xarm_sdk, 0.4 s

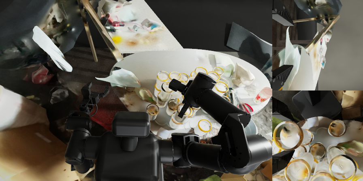R 250 -299 241, 0 0 -100, 83 -55 0, 83. L 479 235 159, 96 -14 -26, -14 -99 1, 108. Camera -168 -27 1103, 53 1 -85, 3 -100 1
right.set_servo_cartesian([250.0, -298.6, 240.5, -179.9, 0.3, 56.4])
right.set_gripper_position(655)
left.set_servo_cartesian([479.2, 235.3, 159.4, 178.2, -74.8, -6.3])
left.set_gripper_position(850)

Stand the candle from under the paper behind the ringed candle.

right.set_servo_cartesian([246.9, -362.2, 241.8, -180.1, 0.0, 46.6])
right.set_gripper_position(533)
